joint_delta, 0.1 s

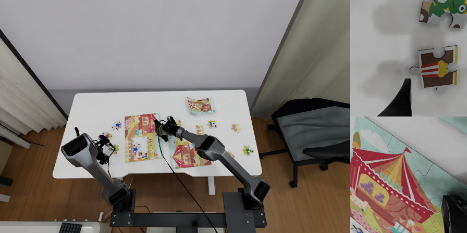R joints 50 156 -126 -3 34 108, 395 163 16, 31 36 -88, -75 -47 -46, 0. L joints 38 113 -47 -2 27 78, 226 480 34, -1 0 -100, -62 -79 1, 74. Camera -142 33 1144, 50 2 -87, -1 -100 -2

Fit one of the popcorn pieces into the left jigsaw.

R501509507500488508500 L507504495487494276501
